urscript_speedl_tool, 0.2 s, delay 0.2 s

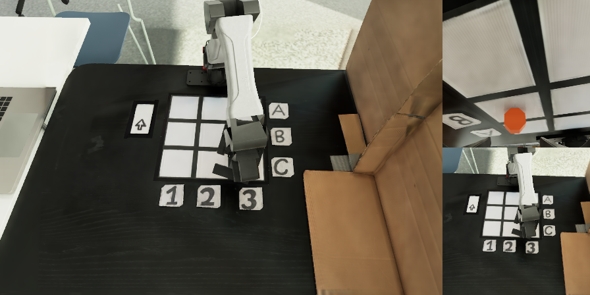R 83 649 445, 13 88 47, -95 -3 32, 64. Camera 699, 1 86 51, 100 -1 0

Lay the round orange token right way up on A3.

speedl(in_tool([-0.001, 0.003, 0.000, 0.01, -0.01, -0.01]), a=5)
rq_move(36)
